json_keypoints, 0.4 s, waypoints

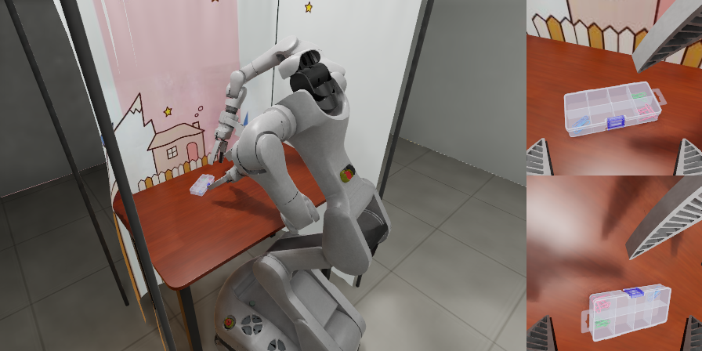R 517 -119 106, 1 50 -87, -34 82 46, 118. L 436 -47 72, 76 8 -64, 10 -99 0, 118. Base. Camera -452 791 923, 50 -66 -56, -80 -60 0
{"right": {"points": [515.3, -178.7, 210.0, 540.3, -175.4, 73.9, 492.8, -62.7, 137.9]}, "left": {"points": [344.5, -56.3, 148.9, 443.2, -115.7, 72.2, 429.2, 21.5, 71.9]}, "base": [0.0, 0.0, 0.000]}

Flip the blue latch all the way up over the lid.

{"done": true}
